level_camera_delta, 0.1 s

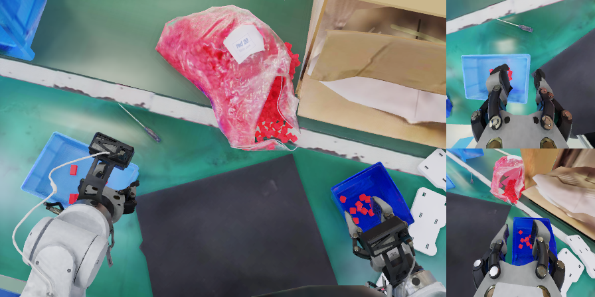R 249 915 124, -41 31 86, 88 -10 46, 47. L -195 930 179, 12 80 58, 92 13 -36, 46. Camera 1025, 0 97 25, 100 0 0

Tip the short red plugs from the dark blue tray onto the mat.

R498510496499500499499 L502507498498503501499
